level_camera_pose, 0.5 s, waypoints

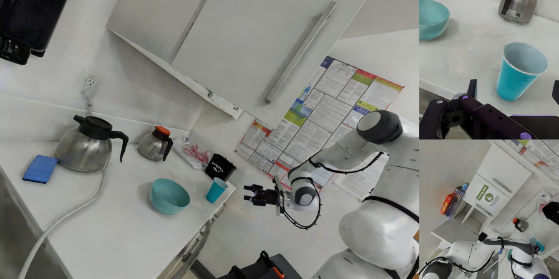R 381 270 823, -89 43 17, 10 -18 98, 89. Camera 431, 10 15 98, 85 -53 0
R595568456411543517510482598089

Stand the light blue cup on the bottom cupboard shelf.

R588594467406517531531500595089
